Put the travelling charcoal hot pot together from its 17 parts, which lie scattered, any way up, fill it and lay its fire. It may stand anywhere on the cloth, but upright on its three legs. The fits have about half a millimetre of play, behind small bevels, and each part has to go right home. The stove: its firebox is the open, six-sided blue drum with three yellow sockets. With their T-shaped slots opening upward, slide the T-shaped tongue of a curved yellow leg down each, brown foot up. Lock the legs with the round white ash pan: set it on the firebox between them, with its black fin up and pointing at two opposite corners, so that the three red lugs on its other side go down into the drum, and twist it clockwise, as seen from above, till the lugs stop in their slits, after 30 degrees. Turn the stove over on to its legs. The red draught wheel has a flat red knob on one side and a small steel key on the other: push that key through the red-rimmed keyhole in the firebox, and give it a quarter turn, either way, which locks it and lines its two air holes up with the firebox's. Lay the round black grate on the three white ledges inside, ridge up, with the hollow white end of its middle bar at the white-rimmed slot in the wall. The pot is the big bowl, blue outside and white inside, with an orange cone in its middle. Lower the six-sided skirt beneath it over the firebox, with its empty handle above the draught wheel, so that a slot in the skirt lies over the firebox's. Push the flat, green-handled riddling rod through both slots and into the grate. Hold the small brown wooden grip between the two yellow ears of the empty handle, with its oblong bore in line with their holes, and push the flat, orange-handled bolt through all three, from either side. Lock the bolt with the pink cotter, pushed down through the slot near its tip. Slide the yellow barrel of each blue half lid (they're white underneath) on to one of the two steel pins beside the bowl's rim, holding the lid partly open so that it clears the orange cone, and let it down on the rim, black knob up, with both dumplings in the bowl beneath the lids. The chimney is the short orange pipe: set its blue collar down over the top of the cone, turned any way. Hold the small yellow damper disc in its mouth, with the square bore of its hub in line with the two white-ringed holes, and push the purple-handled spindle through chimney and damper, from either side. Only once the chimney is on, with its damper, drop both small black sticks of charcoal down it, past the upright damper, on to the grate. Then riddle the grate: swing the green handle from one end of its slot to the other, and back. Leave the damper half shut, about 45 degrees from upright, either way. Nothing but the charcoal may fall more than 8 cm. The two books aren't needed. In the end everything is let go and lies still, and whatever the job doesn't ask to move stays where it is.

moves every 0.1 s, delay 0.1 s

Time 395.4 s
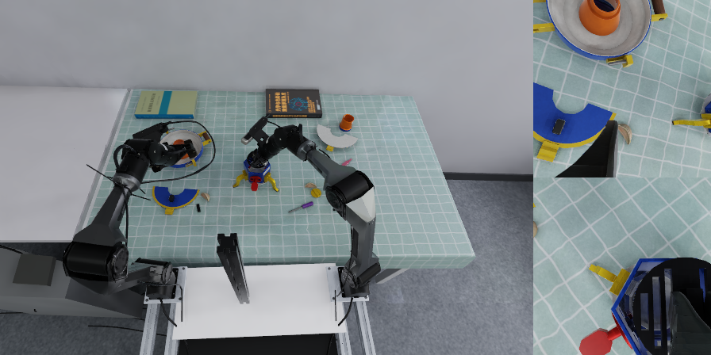C559 R492706398460587530558499582016 L433683380512585552593472525091

R496507496
R497507497
R497507498
R497505498
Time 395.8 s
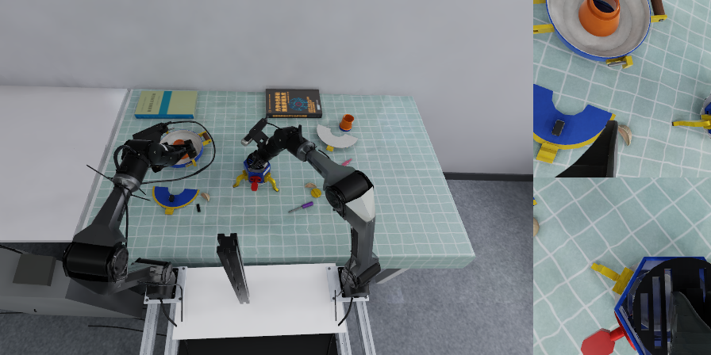C559 R491708398459587529557499582016 L433683380512584552593472525091

R497504498
R497503498
R497503498
R497502498
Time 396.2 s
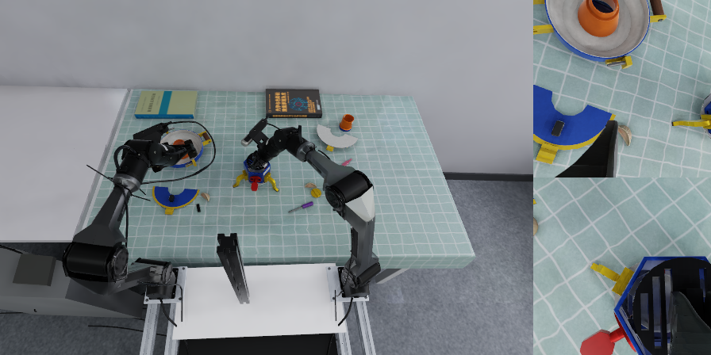C559 R491709398459587529557499582016 L433683380512584553593472525091

R498502498
R498501498
R499501498
hold
hold
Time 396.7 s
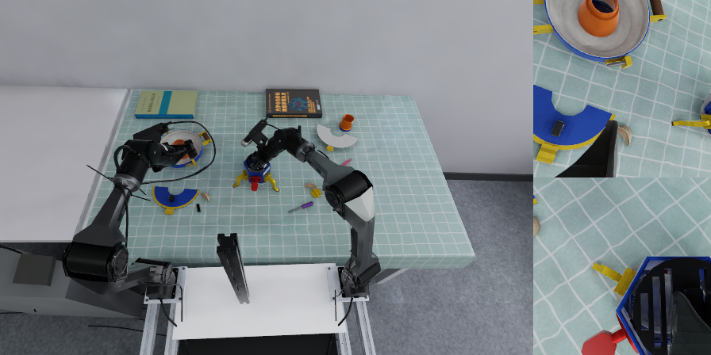C559 R491709397459587528557500582016 L433683380512584553593472525091

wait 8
R501501500500501500490
R501502499
R501502499
R501501500500502500490
